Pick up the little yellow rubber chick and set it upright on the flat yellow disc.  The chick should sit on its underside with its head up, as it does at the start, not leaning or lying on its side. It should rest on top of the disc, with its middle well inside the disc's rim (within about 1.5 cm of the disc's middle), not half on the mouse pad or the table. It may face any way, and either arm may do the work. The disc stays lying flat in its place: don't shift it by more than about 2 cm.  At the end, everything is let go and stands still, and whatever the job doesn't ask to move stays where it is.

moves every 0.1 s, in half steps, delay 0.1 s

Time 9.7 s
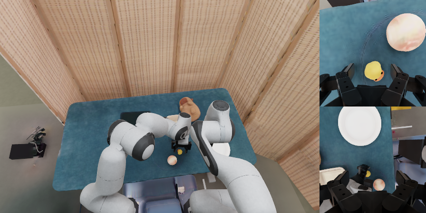C556 R568746355502600499500499400085e568660237 L539815362498594466400500507066e472678325

hold
hold
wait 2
L500500500500500500460
L500500500500500500460
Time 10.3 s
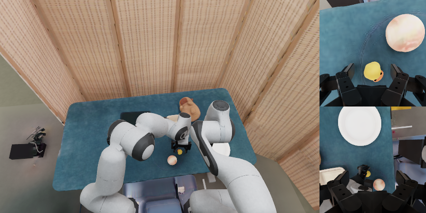C556 R568746355502600499500499400085e568660237 L538815362498594466400500507066e472678325

L500500500500500500460
L500500500500500500460
L500500500500500500463
L500500500500500500472
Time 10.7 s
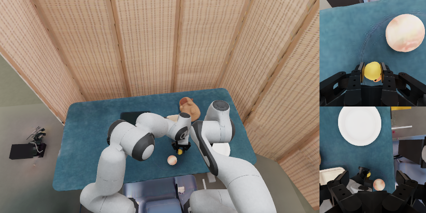C556 R568746355502600499500499400085e568660237 L538815362498594466400500507028e472678325

L500478502500500500472
L500456502500500500472
L496418501
L492388501
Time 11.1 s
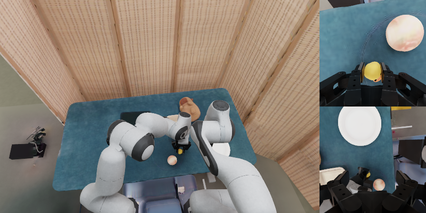C556 R568746355502600499500499400085e568660237 L539813363498594466400500506028e471676323

L484368502
L475360503
L476402501
L480446500
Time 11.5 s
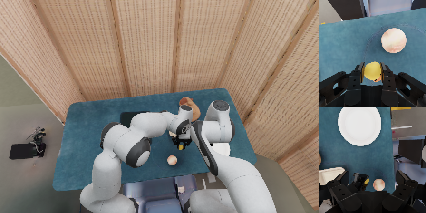C556 R568746355502600499500499400085e568660237 L538795364498594467400500507028e468669316

L487486494
L493506493
L497510494
L498508498
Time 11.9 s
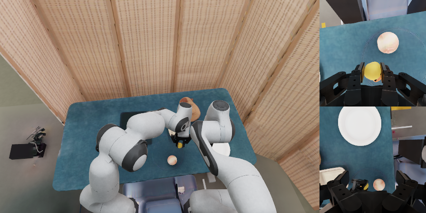C556 R568746355502600499500499400085e568660237 L536790363497594467400499507028e465666312

L500506502
L501504504
L504504502
L504504502
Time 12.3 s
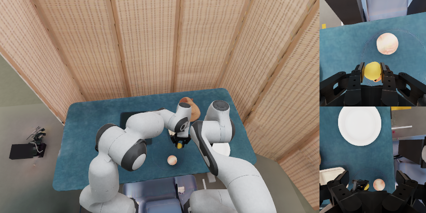C556 R568746355502600499500499400085e568660237 L535790363498594466400500507028e465666313

L506502503
L506500503
L503498504
L503498504
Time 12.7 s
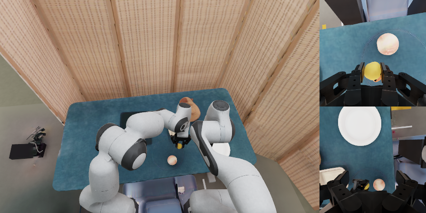C556 R568746355502600499500499400085e568660237 L535791363498594465400500507028e465666313

hold
hold
hold
hold
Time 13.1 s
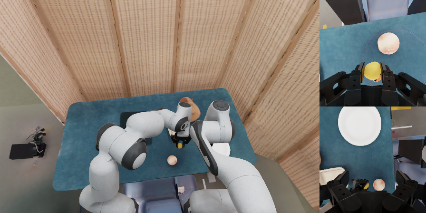C556 R568746355502600499500499400085e568660237 L536790363498594465400500507028e465666314

hold
L482504518e496502503
L434510560e484504514
L360520620502500500490e466510532
L273532673504500499490e444516547
L307528643e451514540
L258532643e438518545
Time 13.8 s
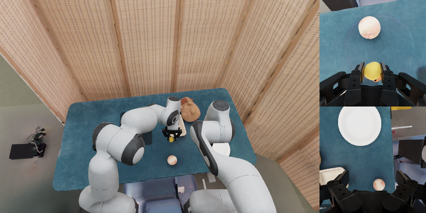C556 R568746355502600499500499400085e568660237 L517793379499594466400502506028e460667317

L220532628e432520544
L289522591e450516532
L252522580e440516531
L243520559499504506490e438516527
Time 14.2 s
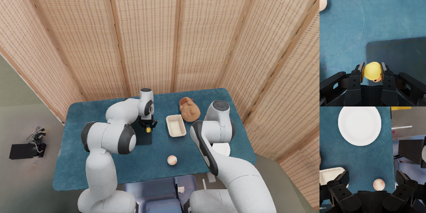C556 R568746355502600499500499400085e568660237 L478797398501594466400503505028e450670323

L243516541499504506490e439516523
L295512525497504506490e452512516
L382506511e473508509
L457500507500504504490
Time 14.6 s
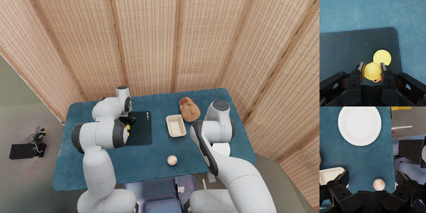C556 R568746355502600499500499400085e568660237 L441800403501594465400502504028e441672326

L501496506501506504490
L509494505501506506490
L503494504501504506490
L498494504501504506490
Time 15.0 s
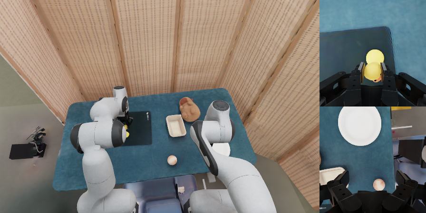C556 R568746355502600499500499400085e568660237 L439801404501594465400503506028e440672327

L494494503
L494496501
L494496499
L496498498
